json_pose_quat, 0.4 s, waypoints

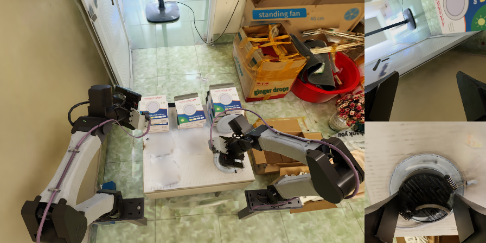R 179 -158 24, 0 49 -87, 100 -2 -1, 75. L 355 235 250, 70 -41 -59, -51 29 -81, 87. Camera -131 41 896, 51 -1 -86, -6 -100 -2
{"right": {"position": [0.179, -0.158, 0.024], "rotation": [0.181, -0.692, -0.676, -0.175], "gripper": 0.075}, "left": {"position": [0.355, 0.235, 0.250], "rotation": [0.223, -0.447, 0.772, -0.394], "gripper": 0.087}}

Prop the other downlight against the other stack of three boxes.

{"right": {"position": [0.216, -0.117, 0.169], "rotation": [0.290, -0.720, -0.599, -0.197], "gripper": 0.034}, "left": {"gripper": 0.048}}
